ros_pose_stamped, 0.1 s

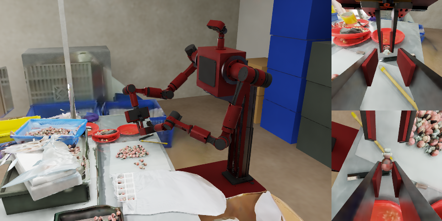R 527 -62 73, -10 40 -91, 95 30 2, 16. L 513 -15 90, 23 -87 -43, -97 -25 0, 30. Camera 989 1676 868, -32 -88 -34, -94 34 0
right_pose: {position: {x: 0.5272, y: -0.0625, z: 0.0734}, orientation: {x: -0.578, y: -0.788, z: -0.136, w: 0.165}}
right_gripper: {position: 0.0163}
left_pose: {position: {x: 0.5129, y: -0.0148, z: 0.0898}, orientation: {x: 0.669, y: -0.517, z: 0.422, w: 0.327}}
left_gripper: {position: 0.0304}

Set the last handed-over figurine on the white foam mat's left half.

right_pose: {position: {x: 0.5272, y: -0.0625, z: 0.0734}, orientation: {x: -0.577, y: -0.788, z: -0.136, w: 0.164}}
right_gripper: {position: 0.0010}
left_pose: {position: {x: 0.5157, y: -0.0257, z: 0.0856}, orientation: {x: 0.668, y: -0.515, z: 0.425, w: 0.328}}
left_gripper: {position: 0.0298}
